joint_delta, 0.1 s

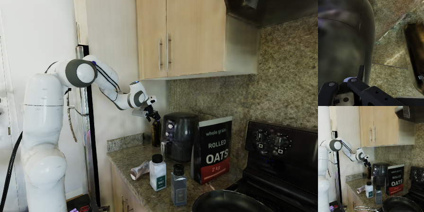R joints 9 7 12 -116 -14 153 18, 662 232 257, 51 10 -85, -18 98 1, 89. Camera 25 -647 530, 61 78 -14, 79 -62 -2

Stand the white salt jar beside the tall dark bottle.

R485414493409547477462500
